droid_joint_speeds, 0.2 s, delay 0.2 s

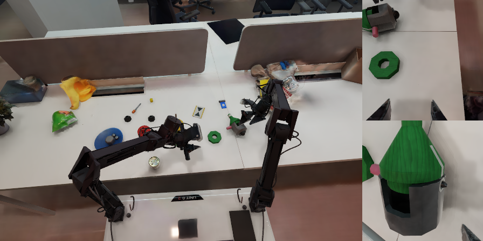R joints -16 130 116 -93 -24 -40, 381 -343 81, -17 46 -87, 28 -82 -49, 87. L joints -47 91 61 -11 25 29, 244 -67 153, 12 -79 -60, -99 -9 -8, 34. Camera -153 14 913, 57 -2 -82, -6 -100 -2

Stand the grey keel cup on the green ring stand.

[0.05, -0.05, -0.27, 0.24, -0.01, 0.05, 0.00, 0.00, 0.00, 0.00, 0.00, 0.00, 0.00, 0.60]
